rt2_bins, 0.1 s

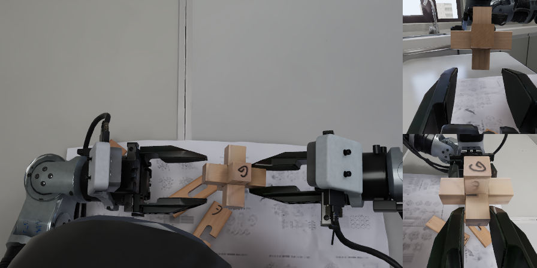R 247 -59 147, -8 94 -32, 99 11 8, 19. L 241 8 123, 10 -98 20, -99 -12 -9, 43. Camera 72 -23 737, 34 5 -94, 16 -99 0

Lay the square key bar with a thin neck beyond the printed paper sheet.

0 128 128 128 128 128 128 255 128 123 128 130 128 127 125
